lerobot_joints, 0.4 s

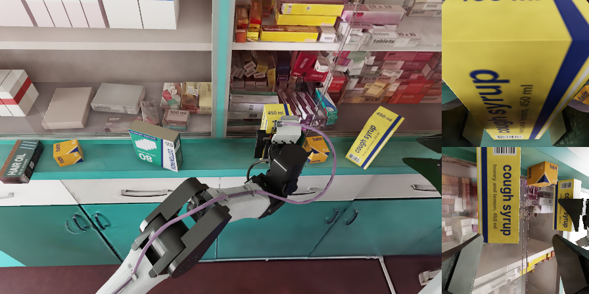R joints -47 134 120 -77 -47 88, 416 -502 1046, 53 50 -69, -70 72 -2, 86. L joints -51 151 110 40 -50 -3, 513 -163 991, 100 -3 -2, -3 -100 3, 64. Camera -8 14 1591, 63 -4 -78, -2 -100 3
{"right_j1.pos": -47.0, "right_j2.pos": 134.3, "right_j3.pos": 120.3, "right_j4.pos": -76.6, "right_j5.pos": -46.8, "right_j6.pos": 87.7, "right_grip.pos": 99, "left_j1.pos": -50.8, "left_j2.pos": 151.3, "left_j3.pos": 109.9, "left_j4.pos": 39.5, "left_j5.pos": -49.6, "left_j6.pos": -3.2, "left_grip.pos": 74}

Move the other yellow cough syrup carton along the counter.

{"right_j1.pos": -47.0, "right_j2.pos": 134.3, "right_j3.pos": 120.3, "right_j4.pos": -76.6, "right_j5.pos": -46.8, "right_j6.pos": 87.7, "right_grip.pos": 100, "left_j1.pos": -51.2, "left_j2.pos": 153.8, "left_j3.pos": 111.8, "left_j4.pos": 38.7, "left_j5.pos": -51.5, "left_j6.pos": -2.3, "left_grip.pos": 68}
